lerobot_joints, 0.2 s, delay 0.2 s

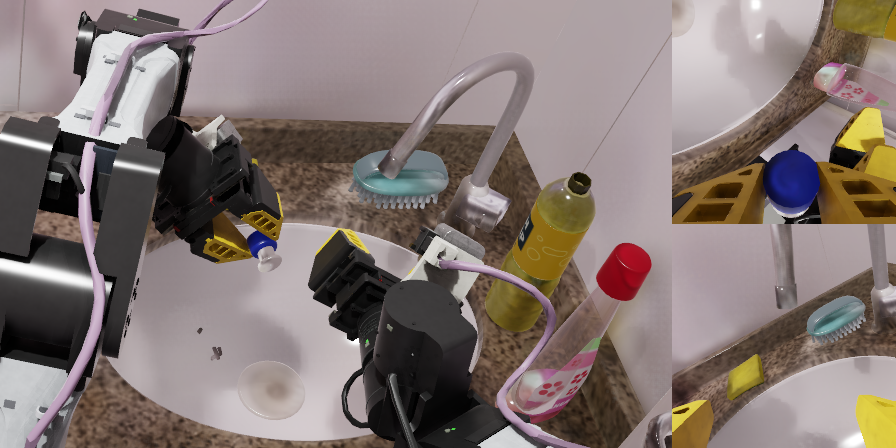R joints 24 53 11 30 36 29, 300 -163 163, 96 -22 -17, -26 -89 -37, 74. L joints -18 118 100 -70 50 -17, 340 -53 152, -22 -74 -64, 7 -67 74, 25. Camera -250 195 856, 61 -33 -72, -22 -94 25
{"right_j1.pos": 24.4, "right_j2.pos": 52.7, "right_j3.pos": 10.7, "right_j4.pos": 30.2, "right_j5.pos": 36.2, "right_j6.pos": 29.0, "right_grip.pos": 78, "left_j1.pos": -17.8, "left_j2.pos": 117.6, "left_j3.pos": 99.5, "left_j4.pos": -70.1, "left_j5.pos": 50.0, "left_j6.pos": -17.1, "left_grip.pos": 26}

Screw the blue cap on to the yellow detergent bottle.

{"right_j1.pos": 23.7, "right_j2.pos": 52.7, "right_j3.pos": 10.9, "right_j4.pos": 39.6, "right_j5.pos": 20.8, "right_j6.pos": 27.0, "right_grip.pos": 79, "left_j1.pos": -16.1, "left_j2.pos": 119.4, "left_j3.pos": 101.8, "left_j4.pos": -63.2, "left_j5.pos": 62.7, "left_j6.pos": -20.9, "left_grip.pos": 13}
